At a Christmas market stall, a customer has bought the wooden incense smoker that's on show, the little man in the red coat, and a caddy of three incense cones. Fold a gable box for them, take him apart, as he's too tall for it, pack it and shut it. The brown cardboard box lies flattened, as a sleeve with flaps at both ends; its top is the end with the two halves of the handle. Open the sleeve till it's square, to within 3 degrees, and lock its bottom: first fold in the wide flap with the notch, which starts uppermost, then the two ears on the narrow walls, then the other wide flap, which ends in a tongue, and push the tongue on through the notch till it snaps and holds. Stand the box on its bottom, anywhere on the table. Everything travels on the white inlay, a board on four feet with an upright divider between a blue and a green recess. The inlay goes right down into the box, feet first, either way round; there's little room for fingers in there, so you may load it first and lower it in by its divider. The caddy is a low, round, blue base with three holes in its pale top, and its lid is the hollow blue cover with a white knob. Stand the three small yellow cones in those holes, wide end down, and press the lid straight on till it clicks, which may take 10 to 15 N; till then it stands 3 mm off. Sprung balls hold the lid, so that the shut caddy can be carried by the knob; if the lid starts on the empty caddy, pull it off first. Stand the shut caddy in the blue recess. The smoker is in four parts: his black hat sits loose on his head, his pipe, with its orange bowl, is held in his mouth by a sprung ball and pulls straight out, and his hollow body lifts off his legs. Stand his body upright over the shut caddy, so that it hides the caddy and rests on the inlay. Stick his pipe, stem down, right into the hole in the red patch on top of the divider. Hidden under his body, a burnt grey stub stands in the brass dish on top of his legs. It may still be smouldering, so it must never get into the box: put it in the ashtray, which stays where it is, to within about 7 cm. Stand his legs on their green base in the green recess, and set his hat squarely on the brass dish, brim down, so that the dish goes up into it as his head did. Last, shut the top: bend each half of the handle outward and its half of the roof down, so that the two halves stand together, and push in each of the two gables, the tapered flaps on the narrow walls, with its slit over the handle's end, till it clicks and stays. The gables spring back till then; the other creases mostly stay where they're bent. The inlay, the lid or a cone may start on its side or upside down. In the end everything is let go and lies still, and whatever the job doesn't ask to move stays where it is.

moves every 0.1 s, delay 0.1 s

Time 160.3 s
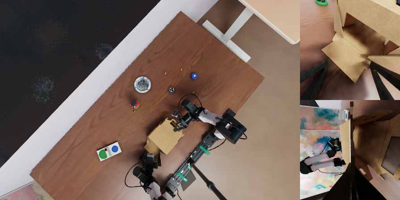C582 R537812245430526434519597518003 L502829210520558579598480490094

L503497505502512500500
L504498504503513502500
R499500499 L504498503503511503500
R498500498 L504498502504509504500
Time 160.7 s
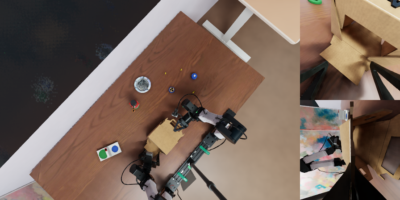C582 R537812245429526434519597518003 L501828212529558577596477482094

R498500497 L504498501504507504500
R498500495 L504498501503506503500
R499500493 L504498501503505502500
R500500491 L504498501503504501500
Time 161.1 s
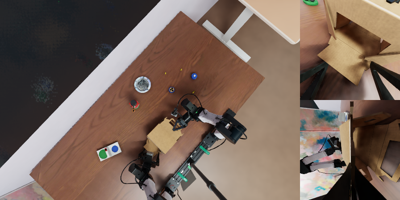C582 R535811246428527436520596518003 L501828212531558576595480477094

R501500490 L505498501503504501500
R501500490 L505498501503504501500
R503500491 L506497502503504500500
R504501491 L506496502503504500500
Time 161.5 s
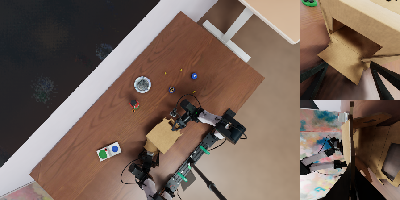C582 R533811246428527436520596518003 L502829212531558576595481475094

R504501492 L505495503502504500500
R505501492 L504495503502505501500
R505501492 L504494503502505502500
R505501492 L504494503503506504500
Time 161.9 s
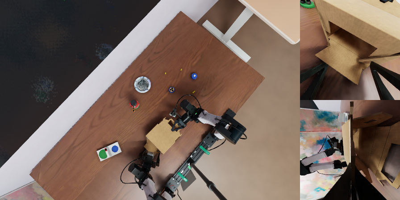C582 R533811246428527436520596518003 L502828212533557575594481472094

R505501493 L504493504503507504500
R504501494 L504492505503509505500
R504501494 L503491506504510506500
R504501494 L503492506504511506500
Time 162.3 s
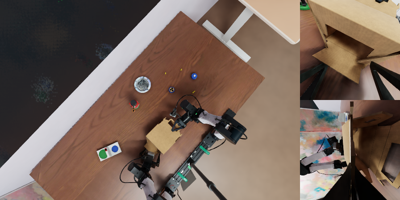C582 R533811246428527436520596518003 L503827212537557574593483467094

R504501494 L503494505504509505500
R503501494 L502496505504506505500
R503501495 L502497505504504503500
R503501495 L503496505503503502500
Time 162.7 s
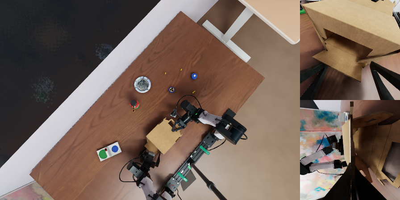C582 R534811245428527436520596518003 L503826212539557572591486461094

R503501495 L503496505503503502500
R503501495 L503496504503503502500
R503501495 L503496504503503501500
R502501495 L503496504503503501500
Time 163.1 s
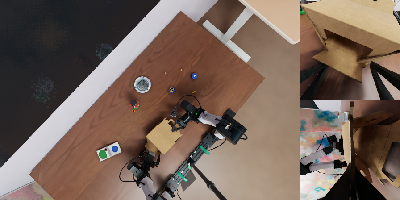C582 R534811245428527436520596518003 L503826212539558572591487461094

R502501495 L503495504503502500500
R502501496 L502496503
R502501496 L500498501
R502501496 L499499499
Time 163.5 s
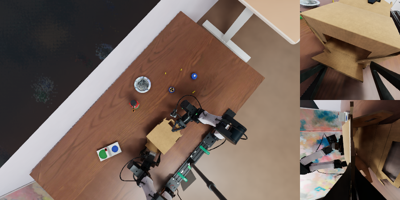C582 R534811245428527436520596518003 L504825214541556572590489457094

R502501496
R502501496
R502501496
R503501495 L497500502500505500500
R504501495 L496499505502510501500
R504501494 L494500505505516505500
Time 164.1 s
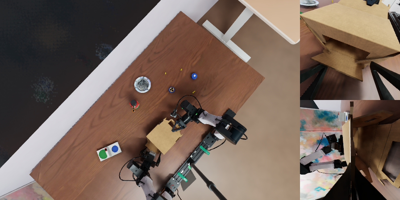C582 R534811245428527436520596518003 L504824214544555571588487455094

R505501494 L495502501506519508500
R505501494 L494503499508521511500
R504501494 L493505497509522512500
R504501495 L489506494509517512500
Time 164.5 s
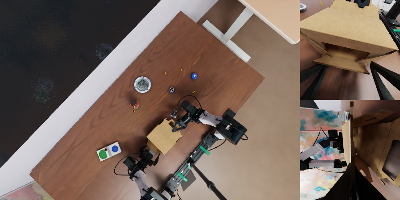C582 R534811245428527436520596518003 L504823215557554563579488439094

R503501496 L486507491509512511500
R503501497 L486507488507507509500
R503500498 L488508488504504507500
R503500498 L492509489501503505500
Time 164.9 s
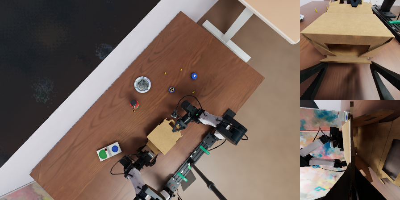C582 R535811244429527435520596518003 L501823214559552561572500430094

L493509490500503502481
L493509491499504501481
L492510492499503501471
L493509494499502502480
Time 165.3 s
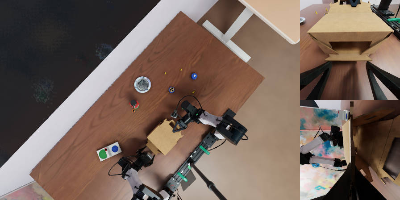C582 R535811244429527435520596518003 L499823213561551561570503428071

L494509495498501501475
L496509495497501500484
L497509494496500500492
L499509493496500500500
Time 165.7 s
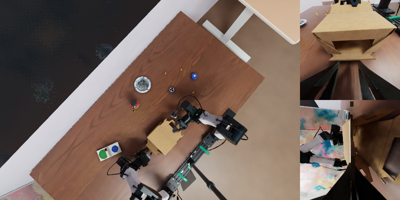C582 R535811244429527435520596518003 L497823214561551561568505427041

L499509493496500499500
L499509493496500499500
L499508493496500500500
L500507493496500500500
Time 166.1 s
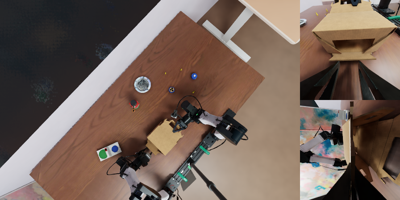C582 R535811244429527435519596518003 L496823214561551561569505427041

L501506494497500500500
L501506495497500500500
L502505496
L502503497
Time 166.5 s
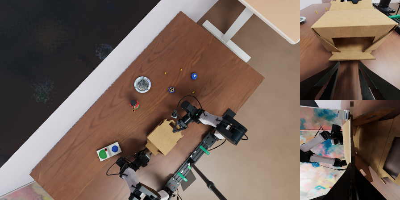C582 R535811244429527435519596518003 L496824213561552560569504428041

L502502498
L502501498
L502501499
L502501499
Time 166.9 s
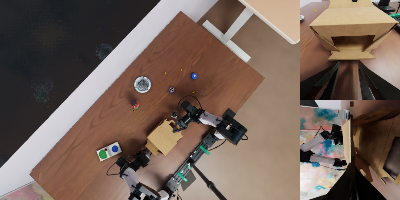C582 R535811244429527435519596518003 L496825212561553560569503427041

hold
hold
hold
hold
